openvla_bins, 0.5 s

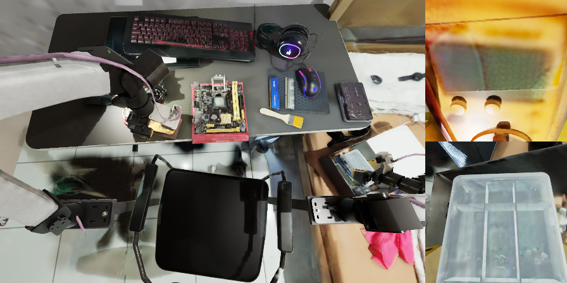R 671 115 764, -38 -33 87, 91 -31 28, 92. L -192 -66 551, -2 30 95, -26 92 -29, 74. Camera 547, 1 -29 -96

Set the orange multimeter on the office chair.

128 131 143 129 129 128 141 128 129 130 128 128 128 91
